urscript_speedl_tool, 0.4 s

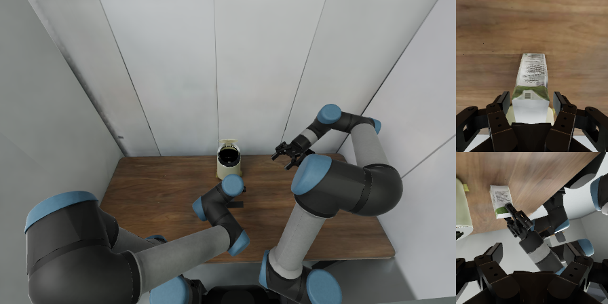R 239 691 531, -75 38 -53, 46 -28 -84, 80. L 18 836 469, -2 91 42, -100 0 -5, 58. Camera 926, 1 76 65, 100 -1 0

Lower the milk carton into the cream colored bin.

speedl(in_tool([0.000, 0.000, 0.000, 0.00, 0.00, 0.00]), a=5) # right
rq_move(13) # right
speedl(in_tool([-0.018, 0.001, -0.038, 0.00, 0.00, 0.00]), a=5) # left
rq_move(81) # left
